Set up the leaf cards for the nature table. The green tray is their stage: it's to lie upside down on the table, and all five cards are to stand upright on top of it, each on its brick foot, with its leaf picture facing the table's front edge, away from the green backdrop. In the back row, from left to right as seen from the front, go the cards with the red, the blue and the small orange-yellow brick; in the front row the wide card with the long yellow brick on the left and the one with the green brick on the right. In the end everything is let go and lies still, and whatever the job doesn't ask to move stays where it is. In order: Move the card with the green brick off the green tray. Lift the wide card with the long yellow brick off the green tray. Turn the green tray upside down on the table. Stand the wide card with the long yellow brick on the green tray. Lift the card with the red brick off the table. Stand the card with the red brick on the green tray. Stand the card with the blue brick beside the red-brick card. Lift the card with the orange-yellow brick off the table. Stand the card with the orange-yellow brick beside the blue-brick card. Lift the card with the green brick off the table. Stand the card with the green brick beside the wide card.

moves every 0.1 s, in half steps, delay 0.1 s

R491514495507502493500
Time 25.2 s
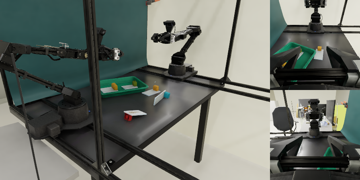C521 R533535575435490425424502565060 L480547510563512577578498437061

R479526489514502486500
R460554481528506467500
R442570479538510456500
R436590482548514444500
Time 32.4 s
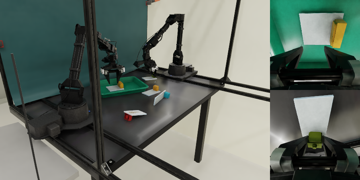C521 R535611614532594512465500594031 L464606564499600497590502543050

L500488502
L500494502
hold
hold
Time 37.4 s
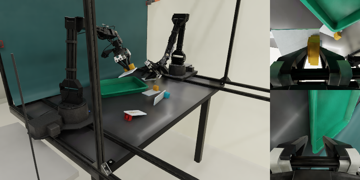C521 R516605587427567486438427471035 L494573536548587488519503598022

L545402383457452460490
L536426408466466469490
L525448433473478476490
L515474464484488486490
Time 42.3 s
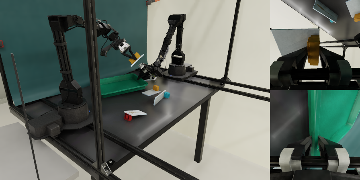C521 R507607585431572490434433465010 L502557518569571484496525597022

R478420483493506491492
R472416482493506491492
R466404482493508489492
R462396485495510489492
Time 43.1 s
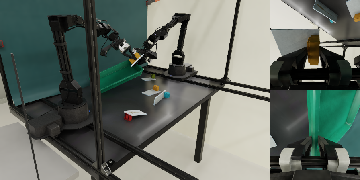C521 R500578585452588503418456464009 L502557518569571484496525597022

R490342519487524460492
R489346525481532459492
R487364527471544456492
R485376526463552457492
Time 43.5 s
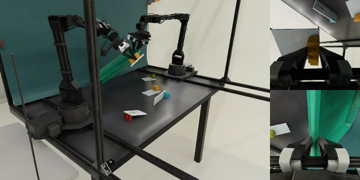C521 R499554589479598502403479484009 L502557518569571484496525597022

R483390524456560462492
R483400520454564466492
R484412514453566472492
R483420510453566474492
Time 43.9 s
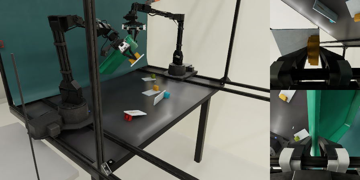C521 R496539594500598482404506529009 L502557518569571484496525597022

R483432506452568478492
R482442502452568482492
R482452496451568486492
R479458491453570488492
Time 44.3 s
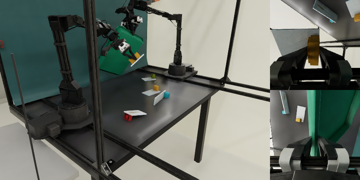C521 R492532596502590457430532564009 L502557518569571484496525597022

R484466486451570490492
R486470484450570494492
R485482476448570495492
R481488473446570497492
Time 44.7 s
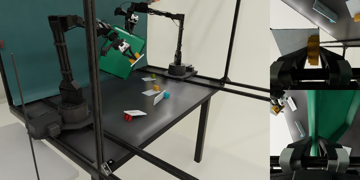C521 R489532594487576437469557576009 L502557518569571484496525597022

R478502465442568497492
R477512461440566496492
R476532453436560496492
R477544447432552497492
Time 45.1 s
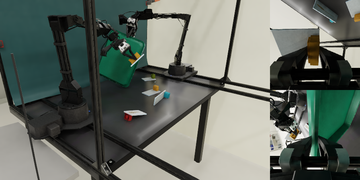C521 R485540588462555425504581558009 L502557518569571484496525597022

R477564441434538498492
R479578443438528496492
R478588451445512501492
R477592459453502506492
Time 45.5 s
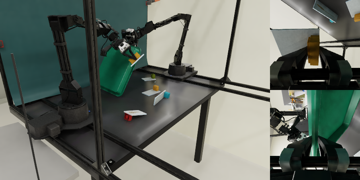C521 R483554578450526418513596523009 L502557518569571484496525597022

R481570471464498512492
R486548482474498513492
R493524491485500508492
R497508496492500503492
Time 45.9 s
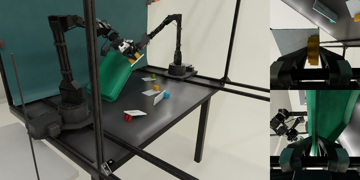C521 R480565575449509414506600507009 L502557518569571484496525597022

R501500496
R501500496
R501498496
R501498496
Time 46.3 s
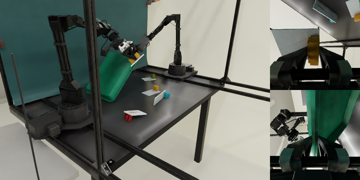C521 R480565575449508414506600505009 L502557518569571484496525597022

R501496496
R501498496
R501498496
hold
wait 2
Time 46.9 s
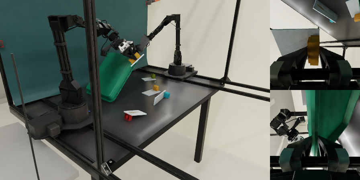C521 R480565574450507414506600505009 L502557518569571484496525597022

R500504500498500504492
R502512500493498507492
R502522502489498511492
R501530504484498512492
R502542512491500505492 L492516501490492501490
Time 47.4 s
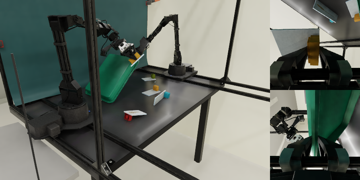C521 R481569573451501413500600500009 L502557518569571484496525597022

R505548521500502498492 L484530500482488502490
R514564530516502486492 L468562500459472503490
R521582539527502475492 L451586502441458503490
R527592540534502468491 L441600501427448503490
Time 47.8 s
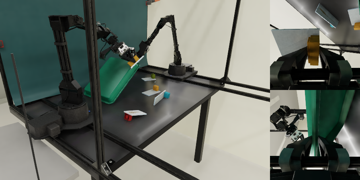C521 R482578577451507413504600505012 L498565517570568480483543588022

R531592538539502467490 L438602498421444502490
R532590536541500467489 L440596492423446500490
R528588534540500469488 L445590489428448499490
R524588533540500469487 L459566487444460499490
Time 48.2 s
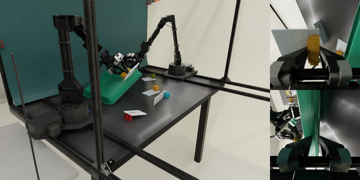C521 R488594582456536418525593527014 L488582517577559475459575552022

R522588531538500469487 L471546488458472499490
R517582524536500474500 L485524492476484499490
R510574519533500478500 L493512493486492498490
R504558513526500483500 L495506495492496499490
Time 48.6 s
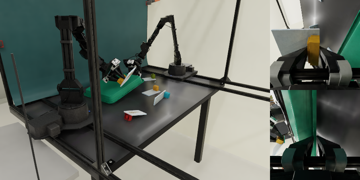C521 R492609586464560428541579546004 L485587516580555476454582535022

R503548510522500487497 L495504493494496499490
R499532510515500492497 L495504493494496499490
R497520510511500493496 L495504495494496499490
R497510508504502497496 L496502498
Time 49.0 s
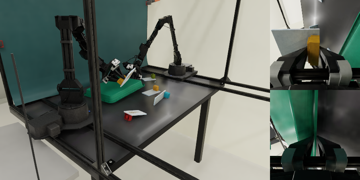C521 R493615587470569434545571554005 L485587516580554476454583533022

R495506507
R495502505
R495500505
R495502507502502500514
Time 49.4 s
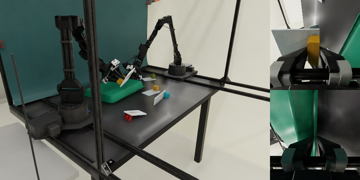C521 R493616587470569434546571554005 L485587515581554476454583532022

R495500505502500500510
R499498510502502500507
R500496512
R510490519
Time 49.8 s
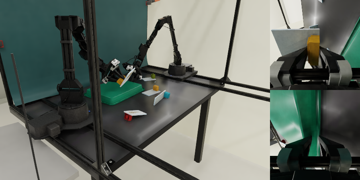C521 R493616587470570435546570554014 L485587515581554476454583532022

R519488529
R522470531
R523456529499498504500
R521440509507486509500
